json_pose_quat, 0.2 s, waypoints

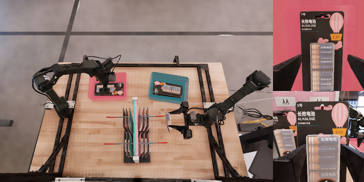R -96 -157 239, 0 100 1, 100 0 1, 56. L 176 194 56, -1 -22 -98, -100 -3 1, 79. Camera -312 -7 1026, 42 2 -91, 1 -100 -1
{"right": {"position": [-0.096, -0.157, 0.239], "rotation": [0.500, -0.497, -0.500, -0.502], "gripper": 0.056}, "left": {"position": [0.176, 0.194, 0.056], "rotation": [0.082, 0.714, -0.691, 0.075], "gripper": 0.079}}

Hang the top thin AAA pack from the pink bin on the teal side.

{"right": {"position": [-0.095, -0.152, 0.237], "rotation": [0.502, -0.495, -0.500, -0.503], "gripper": 0.015}, "left": {"position": [0.174, 0.191, 0.043], "rotation": [0.079, 0.714, -0.692, 0.073], "gripper": 0.080}}
